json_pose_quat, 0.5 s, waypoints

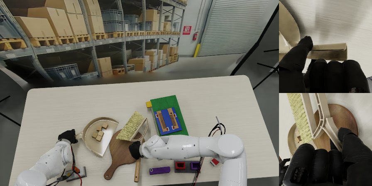R 397 42 129, 17 -26 -95, -10 -96 24, 13, tips 19 -125 199, 18 -149 192, -3 -123 128, 10 -123 116, 29 -121 107. L 500 426 64, 18 -48 -86, 79 60 -16, 19, tips 4 132 217, -3 157 202, -14 122 126, 0 125 114, 14 123 106. Camera 61 51 1369, 49 -2 -87, -7 -100 -1
{"right": {"position": [0.397, 0.042, 0.129], "rotation": [0.126, 0.987, -0.042, 0.089], "gripper": 0.013, "thumb": [0.019, -0.125, 0.199], "index": [0.018, -0.149, 0.192], "middle": [-0.003, -0.123, 0.128], "ring": [0.010, -0.123, 0.116], "little": [0.029, -0.121, 0.107]}, "left": {"position": [0.500, 0.426, 0.064], "rotation": [0.191, 0.410, 0.873, -0.183], "gripper": 0.019, "thumb": [0.004, 0.132, 0.217], "index": [-0.003, 0.157, 0.202], "middle": [-0.014, 0.122, 0.126], "ring": [0.000, 0.125, 0.114], "little": [0.014, 0.123, 0.106]}}

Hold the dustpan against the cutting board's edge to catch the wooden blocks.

{"right": {"position": [0.409, -0.035, 0.134], "rotation": [0.088, 0.979, -0.136, 0.125], "gripper": 0.000, "thumb": [0.018, -0.125, 0.199], "index": [0.017, -0.149, 0.192]}, "left": {"position": [0.518, 0.435, 0.068], "rotation": [0.199, 0.378, 0.884, -0.191], "gripper": 0.000}}
